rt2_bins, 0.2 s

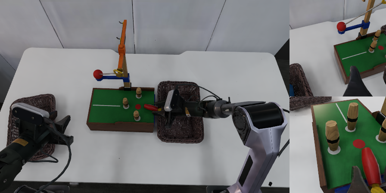R 344 -73 114, 25 83 -50, 95 -30 -2, 37. L 219 231 320, 80 -27 -53, -33 -94 -1, 37. Camera -20 -15 884, 48 -1 -88, -1 -100 1

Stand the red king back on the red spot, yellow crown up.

0 130 132 125 128 128 128 158 128 128 128 128 128 128 158
